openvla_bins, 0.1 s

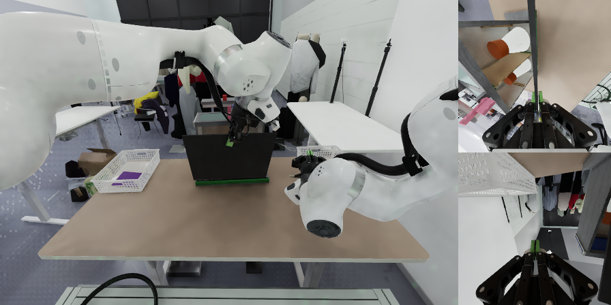R 297 7 710, 27 -46 85, -96 -9 25, 0. L 2 -39 671, -30 62 73, 3 77 -64, 5. Camera 547, -4 -88 -47

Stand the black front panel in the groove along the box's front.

128 128 128 128 128 128 1 129 127 130 127 128 128 0
